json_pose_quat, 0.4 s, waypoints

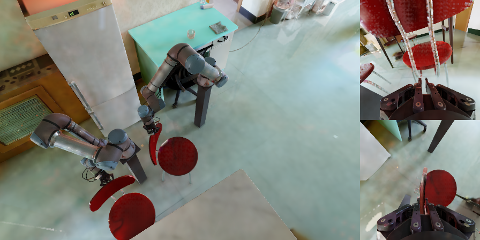R -19 197 -53, -12 -6 -99, -90 -43 13, 18. L -26 674 -305, -81 -8 -59, 10 96 -27, 13. Camera -712 618 1455, 35 -37 -86, -72 -69 0
{"right": {"position": [-0.019, 0.197, -0.053], "rotation": [0.055, 0.844, -0.533, -0.035], "gripper": 0.018}, "left": {"position": [-0.026, 0.674, -0.305], "rotation": [0.445, -0.107, -0.884, 0.097], "gripper": 0.013}}

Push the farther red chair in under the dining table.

{"right": {"position": [0.008, 0.148, -0.054], "rotation": [0.050, 0.793, -0.606, -0.041], "gripper": 0.000}, "left": {"position": [-0.045, 0.680, -0.365], "rotation": [0.445, -0.110, -0.884, 0.095]}}
